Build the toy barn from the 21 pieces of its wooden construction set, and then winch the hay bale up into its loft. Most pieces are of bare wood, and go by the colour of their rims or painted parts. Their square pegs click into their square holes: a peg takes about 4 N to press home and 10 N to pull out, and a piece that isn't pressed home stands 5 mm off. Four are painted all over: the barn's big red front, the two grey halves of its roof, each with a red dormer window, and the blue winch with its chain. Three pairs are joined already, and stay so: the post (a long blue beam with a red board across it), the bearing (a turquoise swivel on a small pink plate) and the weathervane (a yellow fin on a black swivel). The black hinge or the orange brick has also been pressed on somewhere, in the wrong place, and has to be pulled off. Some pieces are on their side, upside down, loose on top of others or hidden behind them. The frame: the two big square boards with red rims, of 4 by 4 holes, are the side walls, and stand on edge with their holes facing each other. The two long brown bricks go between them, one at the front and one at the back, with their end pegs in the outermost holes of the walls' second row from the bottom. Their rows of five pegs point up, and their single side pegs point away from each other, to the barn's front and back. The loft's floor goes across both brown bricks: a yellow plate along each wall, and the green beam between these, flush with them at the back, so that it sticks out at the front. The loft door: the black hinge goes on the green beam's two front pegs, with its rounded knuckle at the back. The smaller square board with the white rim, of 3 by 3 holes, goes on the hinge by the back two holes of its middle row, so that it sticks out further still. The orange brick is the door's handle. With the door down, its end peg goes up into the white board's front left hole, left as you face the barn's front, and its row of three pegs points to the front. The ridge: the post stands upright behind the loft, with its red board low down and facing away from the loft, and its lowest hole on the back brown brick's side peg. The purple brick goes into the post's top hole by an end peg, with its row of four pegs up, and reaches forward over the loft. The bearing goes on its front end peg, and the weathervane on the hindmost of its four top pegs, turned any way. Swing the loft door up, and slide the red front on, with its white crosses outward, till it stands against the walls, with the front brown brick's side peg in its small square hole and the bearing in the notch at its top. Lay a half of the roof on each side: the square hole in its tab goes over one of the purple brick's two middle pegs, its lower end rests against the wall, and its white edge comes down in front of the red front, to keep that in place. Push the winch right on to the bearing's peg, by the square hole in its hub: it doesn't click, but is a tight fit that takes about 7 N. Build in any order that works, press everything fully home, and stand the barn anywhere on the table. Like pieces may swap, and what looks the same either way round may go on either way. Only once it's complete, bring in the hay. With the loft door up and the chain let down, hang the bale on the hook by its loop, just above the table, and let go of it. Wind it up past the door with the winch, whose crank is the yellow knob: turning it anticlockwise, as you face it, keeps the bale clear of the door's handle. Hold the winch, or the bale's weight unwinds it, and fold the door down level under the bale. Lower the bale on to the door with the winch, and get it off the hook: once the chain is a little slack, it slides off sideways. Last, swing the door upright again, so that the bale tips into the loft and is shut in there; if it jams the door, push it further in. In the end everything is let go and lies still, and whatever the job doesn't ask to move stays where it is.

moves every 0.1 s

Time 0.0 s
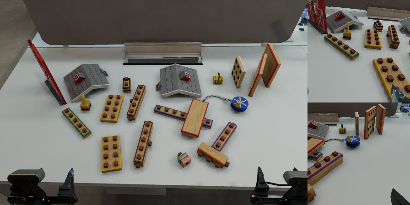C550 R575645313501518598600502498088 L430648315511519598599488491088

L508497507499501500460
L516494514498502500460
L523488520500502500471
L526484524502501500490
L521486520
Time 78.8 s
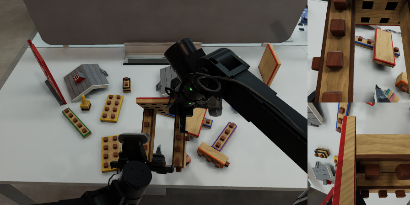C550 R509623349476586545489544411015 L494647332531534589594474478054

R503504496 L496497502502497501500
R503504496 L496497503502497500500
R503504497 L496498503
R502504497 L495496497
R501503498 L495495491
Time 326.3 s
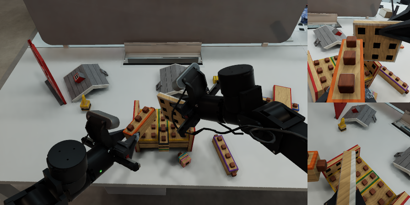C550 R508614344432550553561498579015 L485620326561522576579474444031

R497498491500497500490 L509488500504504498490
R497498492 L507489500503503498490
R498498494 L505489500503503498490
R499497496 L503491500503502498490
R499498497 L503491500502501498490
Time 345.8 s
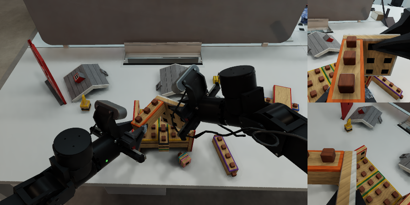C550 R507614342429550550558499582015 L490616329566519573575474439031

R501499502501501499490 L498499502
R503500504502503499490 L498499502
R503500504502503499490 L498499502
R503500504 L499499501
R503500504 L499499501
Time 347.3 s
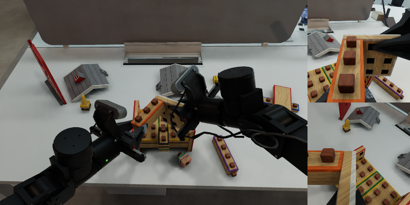C550 R507614342431549552559498581015 L490616330566519573575474439033

L499500501500500500524
L501501499500501500519
R497496499 L508506492499506501500
R496495499 L509507491498507501500
R496493501501499503490 L511509490497508502500
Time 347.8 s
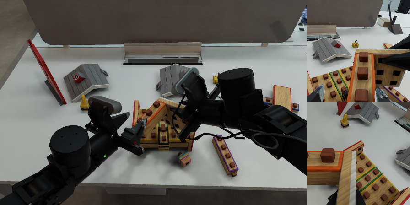C550 R508615342432552552560497580015 L488614332562516577578474443054

R497493502 L509509491497507502500
R498494502 L500505488498504501500
R499495502 L494501486
R499497501 L492498488
L496500493
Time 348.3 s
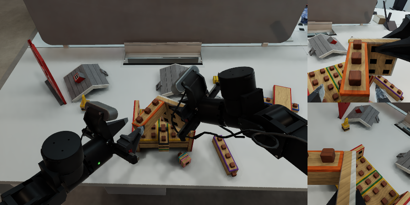C550 R507614342431550552559497581015 L486614328565517575576473440054

L498502493
L497502493
L496501493
L496501493
L497501493
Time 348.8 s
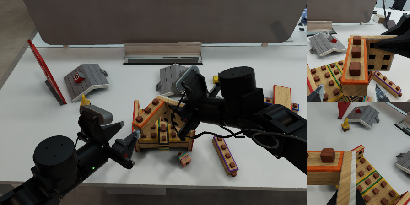C550 R507614342431550552559497581015 L484613325565517574576473440054

L497500493
L498501495
L500503497
L501503499
L501502499
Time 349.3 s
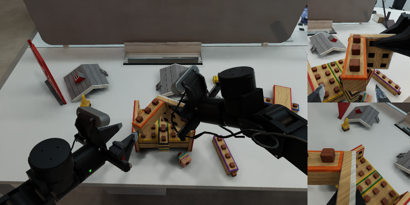C550 R507614342431550552559497581015 L483613324565517574576473440054

L501502499
L501502499
hold
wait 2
L490504504500500504506
L479508509500500507506
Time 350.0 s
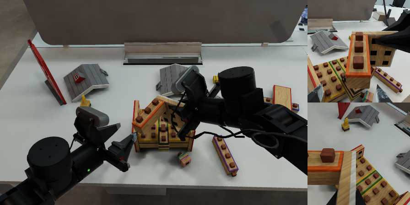C550 R507614342431550552559497581015 L481615325564520574576475440058

L470510509500499508500
L467509506500499509500
L469510505500500508500
L469512502500500508500
L467511499500500508500
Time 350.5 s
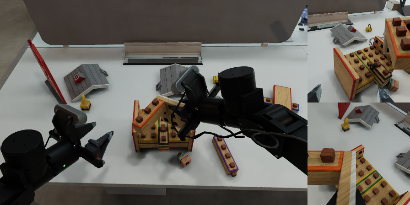C550 R507614342431550552559497581015 L464619328559528576581485443059

L465511498500500508500
L479508498499501505500
L480507494499501504500
L473507492500500504500
L466508491500499505500
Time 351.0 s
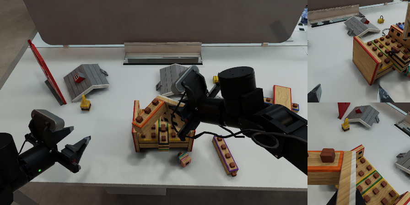C550 R507614342431550552559497581015 L449623327554532577583491445059

L480507493499501503500
L482505489501501502500
L477503486502500502500
L475504485
L481504487501501501500
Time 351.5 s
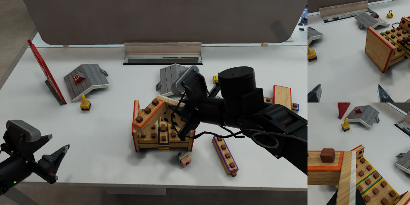C550 R507614342431550552559497581015 L437624322551533580585495448059

L487502488502501501500
L491500489
L493500490502500500500
L495500492
L496499494502501499500
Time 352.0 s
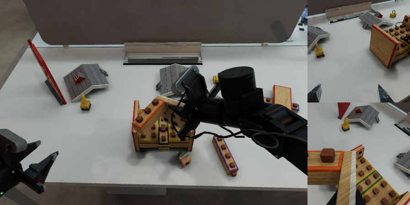C550 R507614342431550552559497581015 L431624318549531582586498449059

L496500494
L497500494501500499500
L497500494
L498499495501501499500
L500499497
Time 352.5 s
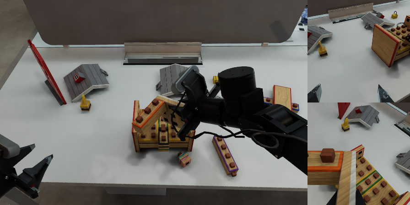C550 R507614342431550552559497581015 L429624316548529583587498450059

L502499499
L502499499
L502499499
L502499499
hold
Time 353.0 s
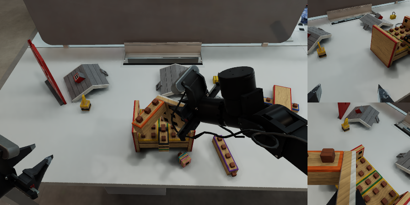C550 R507614342431550552559497581015 L429624316549529582586498449059

hold
hold
hold
R499498488506499500490 L506497503495502495482
R499496475512498500490 L512494506489504489482
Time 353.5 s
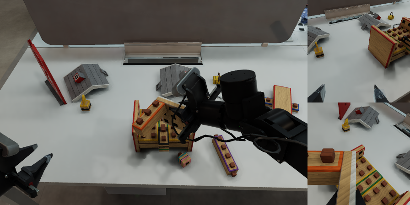C550 R507614339430548554559495581015 L431623317552530580585493447047

R501494467517497499490 L515493508486503486491
R503492467521497498490 L514494508484502485500
R507494468522498497490 L513495508484501486500
R509496467523499498490 L514496508484501486500
R511499468523500499490 L514496508483501487500
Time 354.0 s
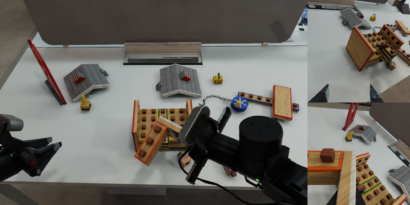C550 R509612320427531561553468579015 L438619320564534568576461448042

R512501469523501500490 L515496508482501488500
R509500483515502500490 L509499505488500493500
R510502485515502500490 L509500504488500493500
R513506478518502501490 L513499506485501491500
R502517486519502501490 L517498508482501490500
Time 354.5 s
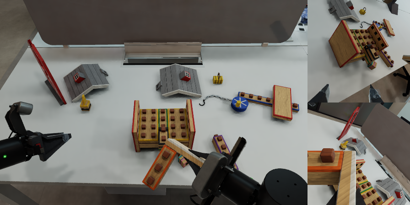C550 R512615308426512566552448568015 L445617323572538557567439457042

R490523501519504503490 L518498508481501491500
R485524512515504503490 L518499507481501492500
R484518516511504504490 L518501506481500493500
R490505512508503504490 L512502504487499495500
R499497505505502503490 L513502504487499496500
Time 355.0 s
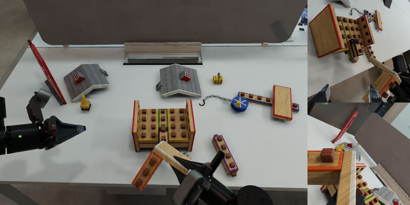C550 R505626311427501568554439558015 L454616326579543544557422473042

R503495502503502502490 L517501505483500495500
R503500501 L522502505480501495500
R502502501 L523503505479500495500
R502502502 L524504504479500496500
R503502502 L524505503479500497500
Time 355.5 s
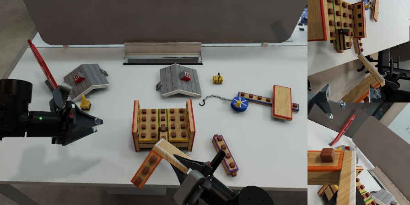C550 R505625312427499568555439557015 L465616329584547528550413497042

R503501501 L524506502478500499500
L525506501478499499500
L526507500478499500500
L527508499478499501500
L527509498478499502500
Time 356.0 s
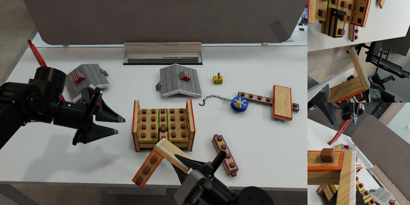C550 R506625312428499569555438556015 L478619329585552510548416525042

L527509496478499503500
L526509495480499504500
L522509495483499504500
L517508496486499504500
L509505497491499503500
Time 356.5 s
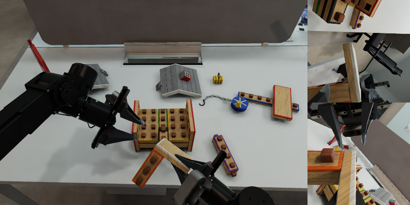C550 R506625312428499569555438556015 L490622328583556494552427545042

L507504497493499503500
L508504497493499503500
L508506496493499504500
L507505496494499504500
L506504497495499503500
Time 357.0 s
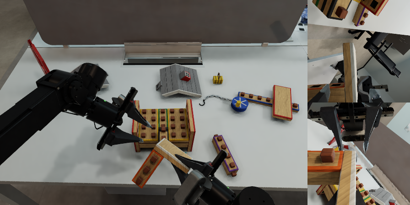C550 R506625312428499569555438556015 L493623327581557490553433552042

L506504498495500503500
L506504497495500503500
L504504497496499503500
L501503498497499502500
L500502499
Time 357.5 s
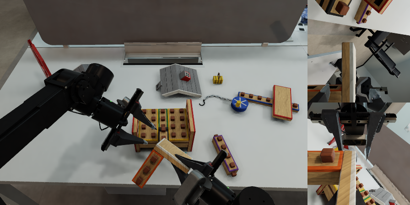C550 R506625312428499569555438556015 L496624326580558487554437555042

L500502499
hold
hold
hold
hold
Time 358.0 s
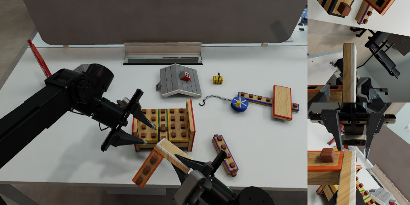C550 R506625312428499569555438556015 L495625326580558487555438556042

hold
hold
hold
L507506498
L514511496
L516512496
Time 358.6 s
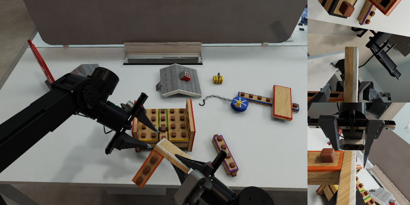C550 R506625312428499569555438556015 L499628325579559486556439557042

L510505499
L507504500
L507505499
L507505499
L508503498
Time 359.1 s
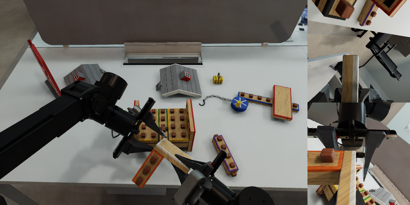C550 R506625312428499569555438556015 L502631324579559486555439557042

L507503499502500499500
L506503499
L506502499
L504501500
L502500500
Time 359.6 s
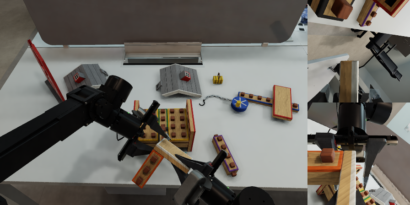C550 R506625312428499569555438556015 L505633323580559486555439556042

hold
hold
hold
hold
hold
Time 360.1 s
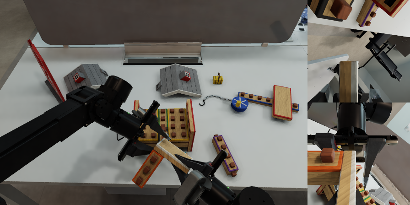C550 R506625312428499569555438556015 L505633323580559487555438556042

L500499500501501500460
L500500500500501500460
L500500500500500500474
L500500500500500500486
L500500500500500500485
L500500500500500500485
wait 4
R500500500500500500525
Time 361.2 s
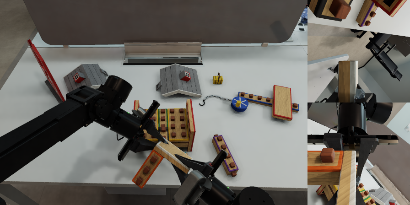C550 R506625312428499569555438556018 L505633323580559487555438556015

R500501500500500500525
R500501500500500500518
hold
R499502500
R500502500
R500502501
R508502493
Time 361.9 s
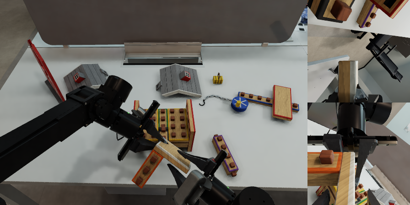C550 R506625311428498569555438556038 L505633323579559487555438556015

R515502484
R518502482
R515504485
R512505488
R506505493
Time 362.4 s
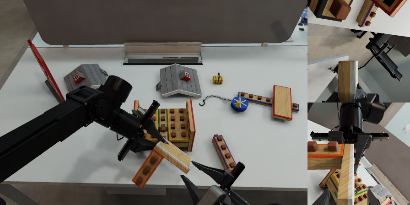C550 R513625304428497569556439556038 L505633323580559487555438556015

R505504495
R506503494
R506503494
R505504495
R505504495
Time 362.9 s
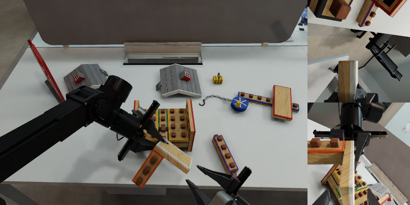C550 R516625302428497569556439556038 L505633323580559487555438556015

R505504494
R504504495
R502504497
R500503499
R500502500
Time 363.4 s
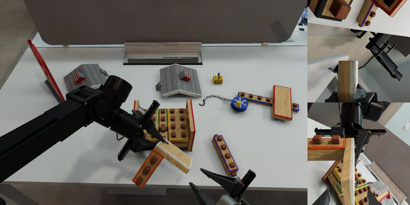C550 R518625300428498569556439556038 L505633323580559487555438556015

hold
hold
hold
hold
hold
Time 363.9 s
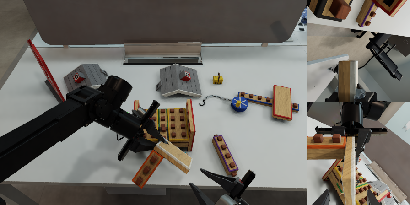C550 R518626300428498570555438556038 L505633323580559487555438556015

R505502507497502498522 L499500507506497498490
R510504515495504497522 L498499514513493495490
R517507522492506496511 L497496518518490493490
R522508524491505495500 L495493520519489493490
R516507517492503496500 L496494516514492495490
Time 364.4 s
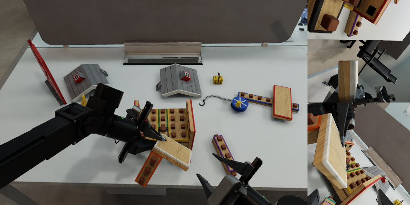C550 R525628309435509576557440556060 L504632326585552504544424547015

R517507513491502497500 L496493514513492495490
R524508516489504498500 L494493513513492494490
R525507515489505499500 L494491513513492495490
R526507511488504500500 L493488513514491494490
R530505509487505501500 L492486511515490492490
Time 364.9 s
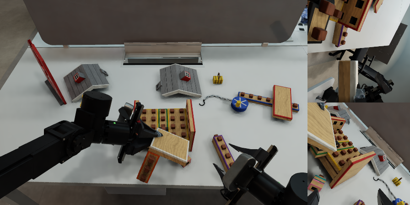C550 R538631317443523579561448560060 L501630328588542520533413537015

R524504506489504502500 L493488511513491493490
R525504503489504504500 L491484510515490492490
R531502502488505506500 L488482508516489491490
R522501500491504505500 L490483508513491493490
R520499496490503507500 L489481507514491491490
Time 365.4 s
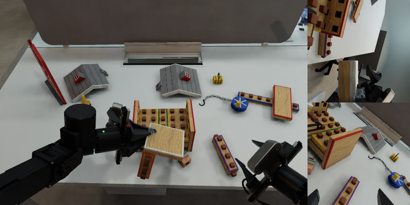C550 R552632319449533580570462560060 L497625329590526535519405524015

R528497495488506509500 L485480503516490489490
R531494492489507512500 L489488514517489488490
R528494489489507513500 L495497526518489487490
R521493488491506513500 L499511530513490490490
R514493489494504511500 L501515527509493493490
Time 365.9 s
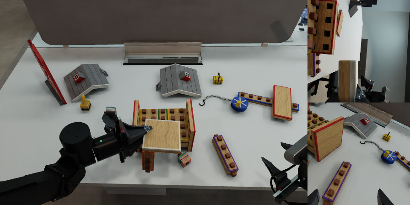C550 R567628316455536582583483553060 L495628334588506547503400508015

R509494491495503510500 L502512523508495495490
R507494493497502508500 L501510519506495496490
R506494494498502507500 L499506515506495496490
R505494494498501507500 L498504512505495497490
R503494495499501506500 L497503510504496497490
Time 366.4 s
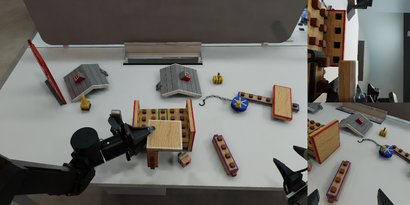C550 R572626313456535583587494548060 L497636339588501548500400504015

R502495495499501505500 L497503509504496498490
R501496496499500504500 L497502508503496498490
R501496496499500504500 L497501507503496498490
R501496496500500504500 L497501507503496498490
R501496496500500504500 L497502507503496498490
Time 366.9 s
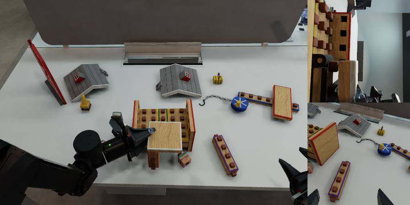C550 R574624312458534584589499545060 L497640340588500548499400503015

R500496497500500504500 L497501507503496498490
R498497498 L497498506503496498490
R497498499 L497495506502496499490
R497498499 L497495506502496499490
R498498499 L496496506502496499490
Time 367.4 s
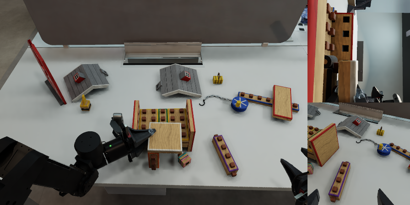C550 R575624312458533584589500545060 L497641340587500549498400502015

R498498499 L496495506502496499490
R498499499 L497495505502497499490
L498497503
L499497501
hold
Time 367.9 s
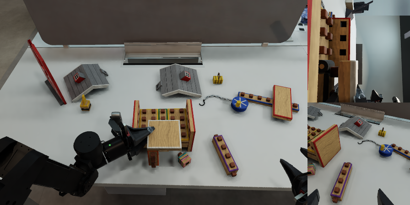C550 R574623311456532584589501546060 L496640342586498551498400501015

hold
hold
L500502500
L499505500
L499507500
L499509500
